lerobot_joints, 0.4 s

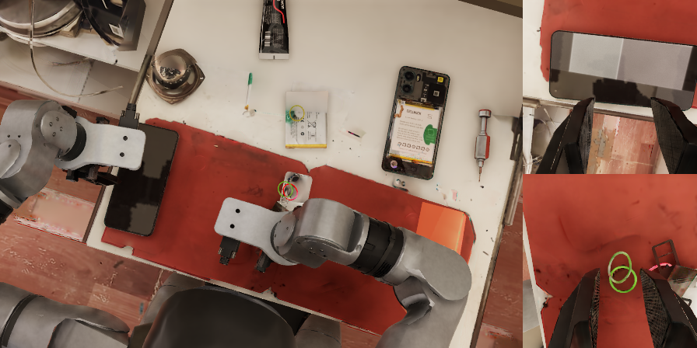R joints -72 -28 56 -20 84 91 -13, 180 7 30, -1 27 -96, 100 -2 -2, 27. L joints -14 87 -7 -18 -19 29 -76, 215 225 72, 5 -34 -94, -99 -17 1, 40. Camera 101 -11 932, 18 6 -98, 30 -95 0
{"right_j1.pos": -71.7, "right_j2.pos": -27.7, "right_j3.pos": 55.6, "right_j4.pos": -20.1, "right_j5.pos": 84.2, "right_j6.pos": 91.0, "right_j7.pos": -12.9, "right_grip.pos": 33, "left_j1.pos": -14.1, "left_j2.pos": 87.2, "left_j3.pos": -7.0, "left_j4.pos": -18.2, "left_j5.pos": -18.7, "left_j6.pos": 28.6, "left_j7.pos": -76.0, "left_grip.pos": 49}

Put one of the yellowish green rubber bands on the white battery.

{"right_j1.pos": -74.1, "right_j2.pos": -30.4, "right_j3.pos": 65.0, "right_j4.pos": -19.8, "right_j5.pos": 81.9, "right_j6.pos": 81.6, "right_j7.pos": -10.5, "right_grip.pos": 35, "left_j1.pos": -14.1, "left_j2.pos": 87.2, "left_j3.pos": -7.0, "left_j4.pos": -18.2, "left_j5.pos": -18.7, "left_j6.pos": 28.6, "left_j7.pos": -76.0, "left_grip.pos": 48}
